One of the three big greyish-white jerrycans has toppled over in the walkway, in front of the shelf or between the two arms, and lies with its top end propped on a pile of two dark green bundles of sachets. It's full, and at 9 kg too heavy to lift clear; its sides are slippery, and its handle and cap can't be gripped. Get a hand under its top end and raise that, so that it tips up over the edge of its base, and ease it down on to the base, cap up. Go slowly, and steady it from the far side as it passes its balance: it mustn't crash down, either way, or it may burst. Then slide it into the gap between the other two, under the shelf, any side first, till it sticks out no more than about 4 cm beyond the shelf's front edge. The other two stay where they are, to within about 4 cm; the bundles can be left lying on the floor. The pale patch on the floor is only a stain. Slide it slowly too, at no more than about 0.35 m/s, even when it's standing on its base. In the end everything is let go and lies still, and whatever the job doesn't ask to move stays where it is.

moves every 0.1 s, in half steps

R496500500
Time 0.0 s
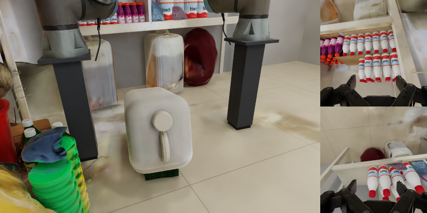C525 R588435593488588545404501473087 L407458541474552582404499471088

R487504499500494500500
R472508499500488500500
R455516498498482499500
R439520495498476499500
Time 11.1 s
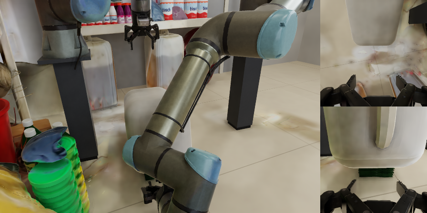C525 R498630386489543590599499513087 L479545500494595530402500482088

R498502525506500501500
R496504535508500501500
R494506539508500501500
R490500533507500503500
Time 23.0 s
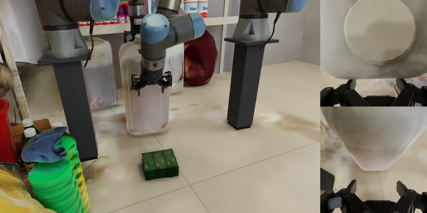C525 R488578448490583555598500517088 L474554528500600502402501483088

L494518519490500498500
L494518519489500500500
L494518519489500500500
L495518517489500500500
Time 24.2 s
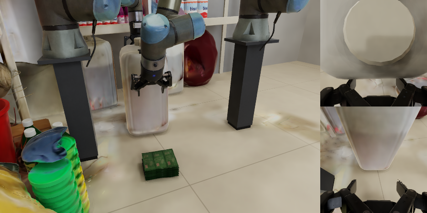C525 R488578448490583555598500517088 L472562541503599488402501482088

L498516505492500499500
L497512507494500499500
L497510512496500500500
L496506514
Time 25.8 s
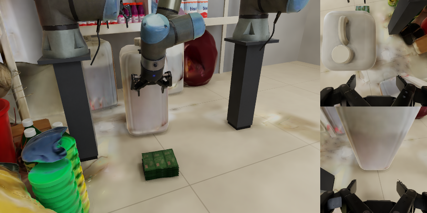C525 R488578448490583555598500517088 L446524533503599483402500482088

L410416446
L410416447
L411418450
L444446469
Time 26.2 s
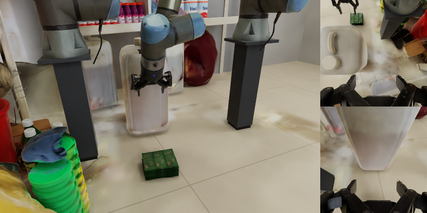C525 R488578448490583555598500517088 L430509524503599483402500482088

L475474487
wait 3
R495508502
R482534512504500500500
R466572529513500501500
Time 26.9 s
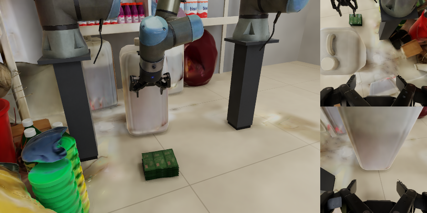C525 R486581449490582556598500518088 L429507523503599484402500482088

R455612548521500503500
R456640561524502504500
R465662574528502506500
R481672583529502504500
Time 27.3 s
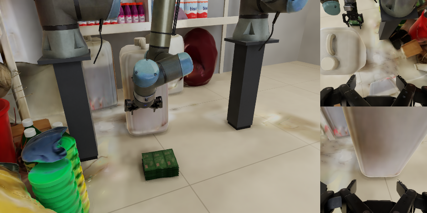C525 R478605460488572568599501517088 L429507523503599484402500482088

R498674589529500504500
R515662585527500503500
R527640577524500504500
R531608564519500502500
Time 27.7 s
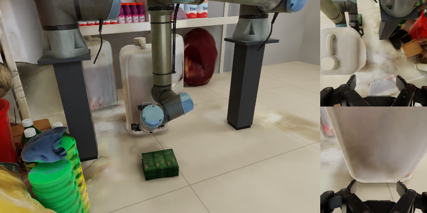C525 R480633474486560579599501517088 L429507523503599484402500482088

R525570544513500501500
R515532522
R506510507
R505502502
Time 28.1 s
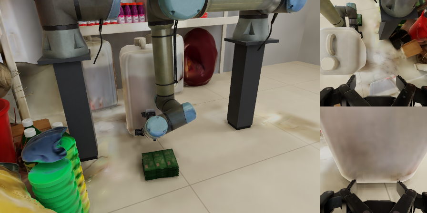C525 R482639478486556581599500517088 L429507523503599484402500482088

R505502502
R505502502
R504502502
R504502502
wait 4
R501498507
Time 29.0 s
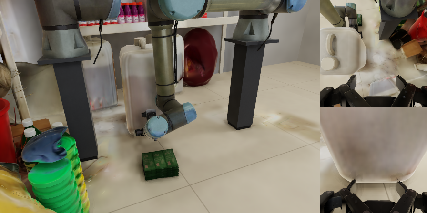C525 R483639478486556581599500517088 L429507523503599484402500482088

R502496516
R501496518
R501496513499500497500
R499494508
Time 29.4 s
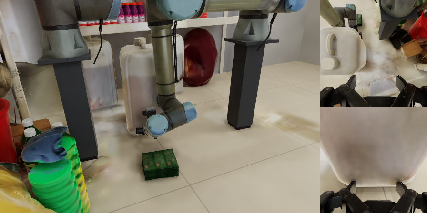C525 R483639481486557581599500517088 L429507523503599484402500482088

R499492508
R495488511
R494486513499500502500
R493484510
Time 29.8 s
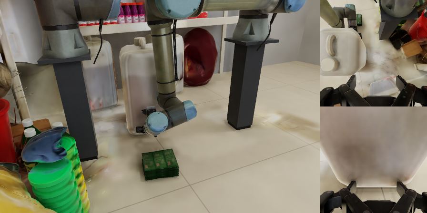C525 R483638482486558581598499517088 L429507523503599484402500482088

R493484510497500501500
R493484510
R492484514498502499500
R491484516498502499500
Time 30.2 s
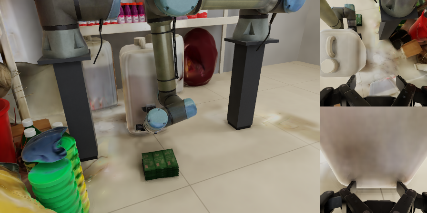C525 R483636483486559580598499517088 L429507523503599484402500482088

R491482520
R487478529494502499500
R487480529
R484474541494502499500
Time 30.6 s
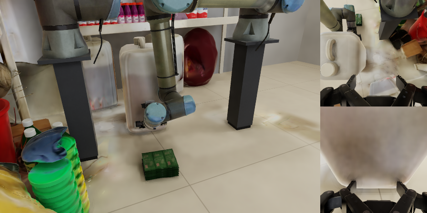C525 R483635485488561578599499517088 L429507523503599484402500482088

R486484527
R485478535497500501500
R490488518497500501500
R488480532
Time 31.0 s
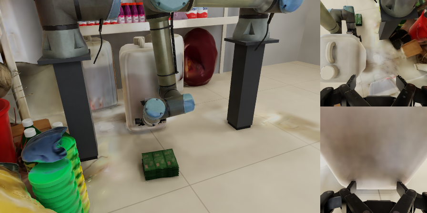C525 R482634489487563577599499517088 L429507523503599484402500482088

R490484524496500500500
R488480532494500499500
R485482529493500501500
R485480535493500501500
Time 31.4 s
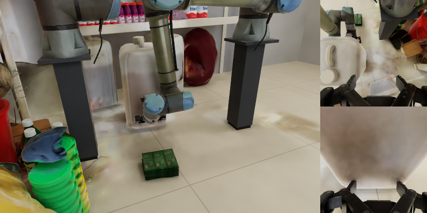C525 R482633492488565575599498517088 L429507523503599484402500482088

R500500500500500500500
R500500500
R506508481
R499504493
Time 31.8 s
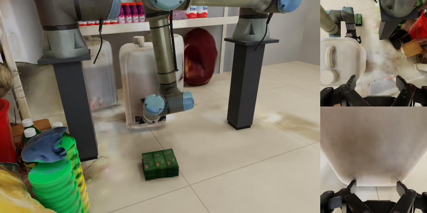C525 R482633491488565575599498517088 L429507523503599484402500482088

hold
R491498500499500502500
R486496507500500504500
R483496508
R489494510
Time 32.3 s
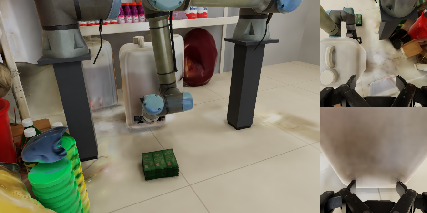C525 R481632492487564575599500517088 L429507523503599484402500482088

R494494508497498501500
R495492511
R494492508
R495490511498500499500
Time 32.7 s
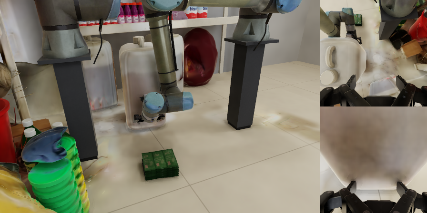C525 R481632494486566574598500518088 L429507523503599484402500482088

R495486511
R493484512
R492482514499502502500
R491482516497502501500
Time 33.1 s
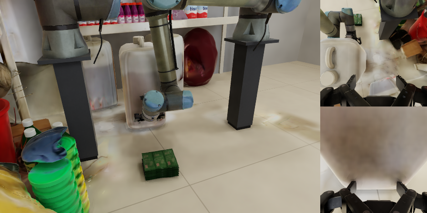C525 R481631495487567573598500518088 L429507523503599484402500482088

R488478523
R489482519497500501500
R492480518496500500500
R490476522
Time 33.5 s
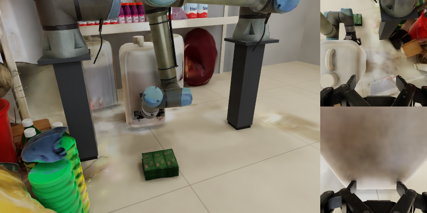C525 R481629497488568572598499517088 L429507523503599484402500482088

R487470529493500501500
R487472525
R486472527
R487478520499500502500
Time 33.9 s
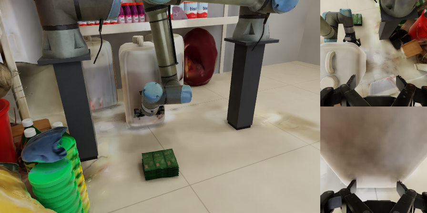C525 R480627499488570570598500518088 L429507523503599484402500482088

R482464536497500503500
R489478521497500501500
R486466531496498500500
R488474523497500501500
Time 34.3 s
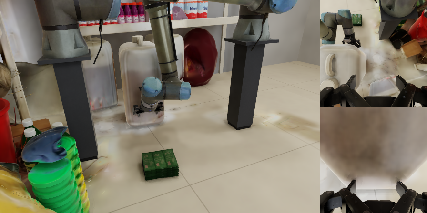C525 R480625502488572568598500518088 L429507523503599484402500482088

R486470527
R500500500500500500500
R500500500
R504512486
